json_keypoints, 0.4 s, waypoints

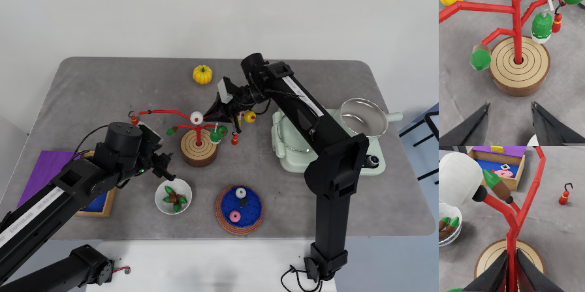R 390 11 203, -16 81 -56, 98 19 0, 8. L 284 129 195, 59 -39 -71, -61 -79 -8, 34. Camera 0 6 770, 46 -4 -89, -1 -100 4
{"right": {"points": [408.6, -86.4, 270.0, 376.1, 8.5, 202.7, 403.4, 13.7, 202.7]}, "left": {"points": [213.3, 175.7, 280.0, 267.1, 107.9, 192.6, 300.1, 150.3, 196.6]}}

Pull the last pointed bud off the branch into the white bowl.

{"right": {"points": [409.4, -85.6, 259.1, 380.9, 6.7, 187.2, 400.6, 10.2, 186.7]}, "left": {"points": [251.6, 160.5, 278.3, 326.0, 96.3, 204.2, 348.6, 145.5, 204.2]}}
